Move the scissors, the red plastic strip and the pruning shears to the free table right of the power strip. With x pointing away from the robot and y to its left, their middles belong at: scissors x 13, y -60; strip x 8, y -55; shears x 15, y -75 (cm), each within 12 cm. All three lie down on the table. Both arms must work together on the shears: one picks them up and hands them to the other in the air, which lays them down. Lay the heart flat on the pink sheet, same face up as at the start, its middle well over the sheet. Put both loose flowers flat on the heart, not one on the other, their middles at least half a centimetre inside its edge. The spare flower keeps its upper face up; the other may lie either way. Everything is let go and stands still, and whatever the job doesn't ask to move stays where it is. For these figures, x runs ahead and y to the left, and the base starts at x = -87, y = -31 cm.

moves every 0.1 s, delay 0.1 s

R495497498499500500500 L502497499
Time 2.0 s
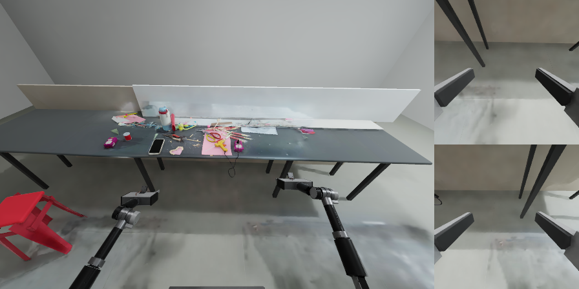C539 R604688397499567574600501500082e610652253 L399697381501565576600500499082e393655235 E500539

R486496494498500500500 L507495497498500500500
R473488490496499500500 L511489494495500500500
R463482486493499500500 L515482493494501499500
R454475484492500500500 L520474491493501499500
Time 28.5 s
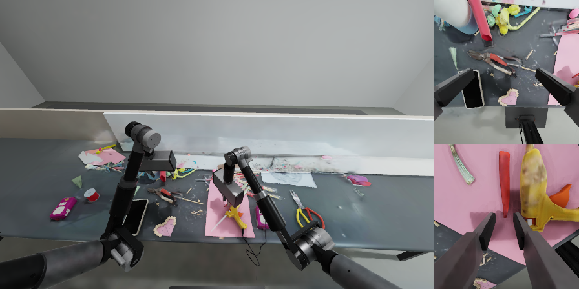C539 R514672345499600501560501420022e566635285 L441636357500598521600500501082e420634294 E500539

R501504501e513500509
R503505502
R502504501
R501504500
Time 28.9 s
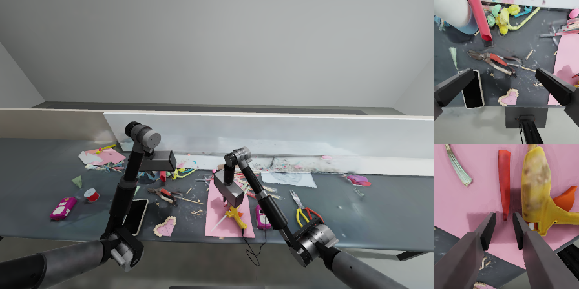C539 R514673345499600501560501420021e569636286 L441636357500598521600500501082e420634294 E500539

R500505500e509500505
R500505500e510500507
R502503501
R501503500
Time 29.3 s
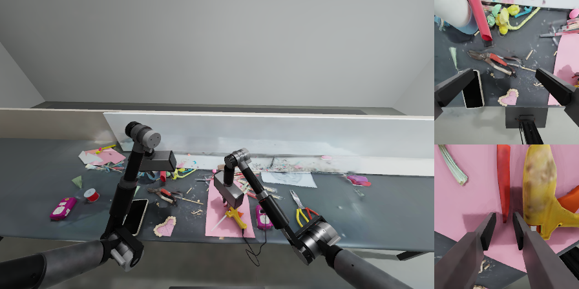C539 R514675345499600501560501420021e571636287 L441636357500598521600500501082e420634294 E500539

R500505500
R500505500
R501504500e508499506
R500504500e510499507
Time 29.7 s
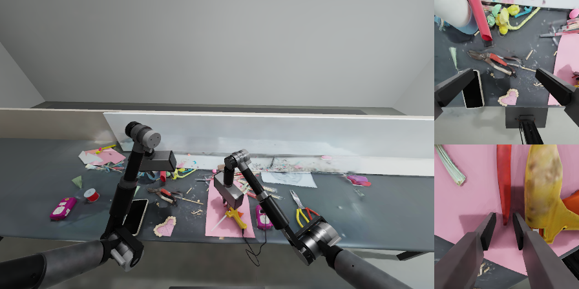C539 R514677345499600500560501420021e572636287 L441636357500598521600500501082e420634294 E500539

R501502501
hold
hold
hold
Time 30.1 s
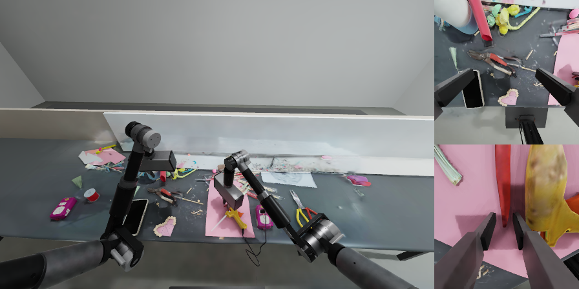C539 R514678345499600501560501420021e574636289 L441636357500598521600500501082e420634294 E500539

R500500500500500500479
R500500500500500500479
R500500500500500500493
R500500500500500500493
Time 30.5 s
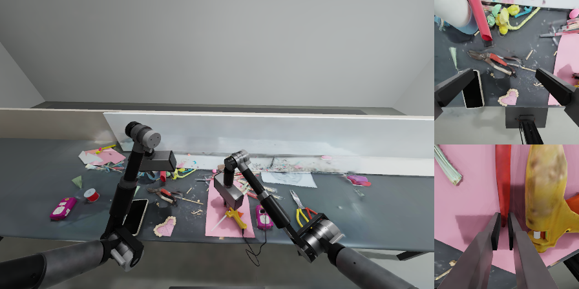C539 R514678345499600501560501420008e574636289 L441636357500598521600500501082e420634294 E500539

R500500500500500500493
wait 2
R500493500
R500486500
R502472500500497500493
R504460499500493500493
R511460497501490501493
